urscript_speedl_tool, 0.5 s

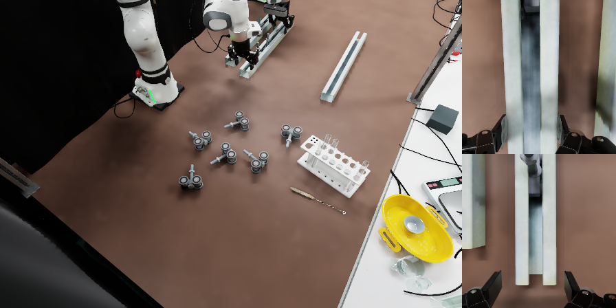R 9 815 1099, 8 99 12, 85 0 -53, 74. L 214 842 1427, 0 100 1, -85 0 53, 57. Camera 870, -5 81 58, 100 7 0

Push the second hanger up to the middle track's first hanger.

speedl(in_tool([-0.003, 0.000, 0.042, 0.00, 0.00, 0.00]), a=5) # right
rq_move(147) # right
speedl(in_tool([0.000, 0.000, 0.000, 0.00, 0.00, 0.00]), a=5) # left
rq_move(148) # left
